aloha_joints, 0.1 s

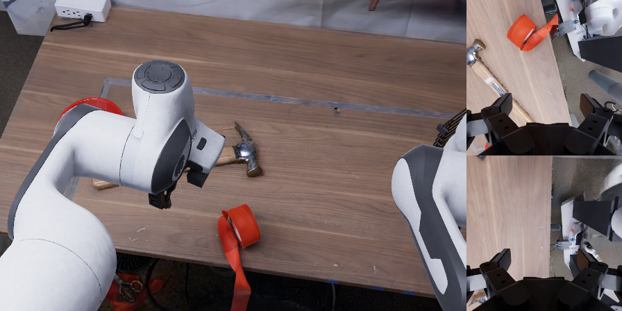R joints 0 -41 -1 -153 1 112 44, 327 -253 315, -1 2 -100, -100 0 1, 85. L joints -7 -37 -1 -155 0 119 53, 344 202 290, 2 2 -100, -96 29 -1, 85. Camera -139 32 1241, 50 7 -86, 13 -99 0
[-0.121, -0.639, -0.025, -2.701, 0.006, 2.077, 0.932, 1.00, -0.002, -0.718, -0.019, -2.678, 0.010, 1.952, 0.770, 1.00]

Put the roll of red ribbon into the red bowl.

[-0.193, -0.527, -0.042, -2.697, -0.016, 2.170, 1.003, 1.00, -0.002, -0.718, -0.019, -2.678, 0.010, 1.952, 0.770, 1.00]
